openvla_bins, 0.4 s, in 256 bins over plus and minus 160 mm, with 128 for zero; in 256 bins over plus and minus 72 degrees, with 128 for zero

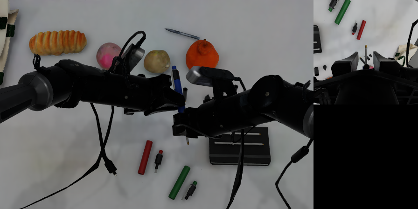R 56 48 713, -54 26 80, -84 -8 -54, 31. L 37 -6 728, 84 14 53, -54 39 75, 14. Camera 841, -3 -44 -90

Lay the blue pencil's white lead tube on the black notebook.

128 128 128 128 128 128 0 128 128 128 128 128 128 0
